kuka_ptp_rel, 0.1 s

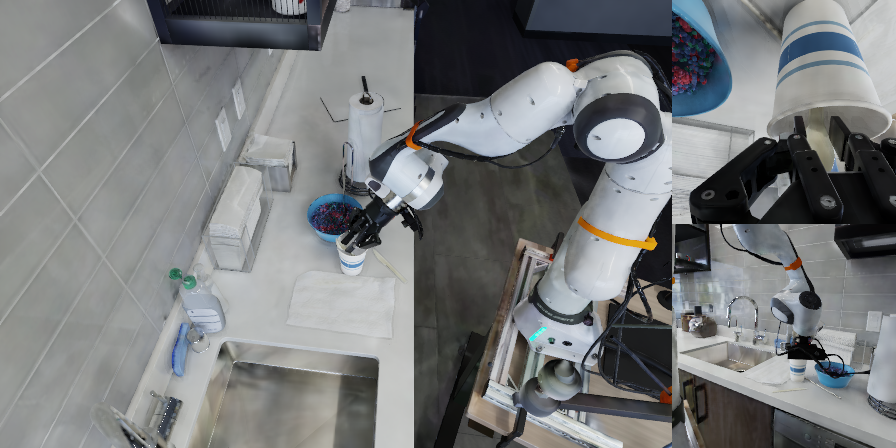R joints -2 5 7 -142 91 152 -127, 531 93 280, 43 51 -74, -76 65 1, 27. Camera 245 708 1157, 31 -58 -76, -88 -47 0

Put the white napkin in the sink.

PTP_REL {A1 -0.15, A2 -1.15, A3 -0.20, A4 -0.67, A5 -1.04, A6 -0.34, A7 0.91}
GRIP(26.8)
